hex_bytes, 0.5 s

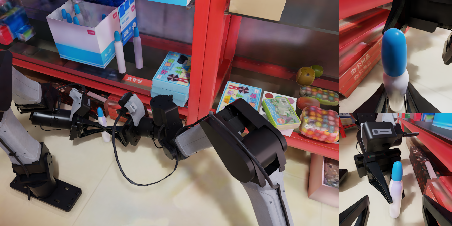R -160 623 541, -91 19 38, 38 -1 92, 68. L -206 665 559, 93 36 10, 12 -4 -99, 22. Camera 736, 0 74 68, 100 0 0

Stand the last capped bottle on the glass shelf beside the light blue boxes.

8028048017FF7F68004D2BB068D6319F77E874BFFF
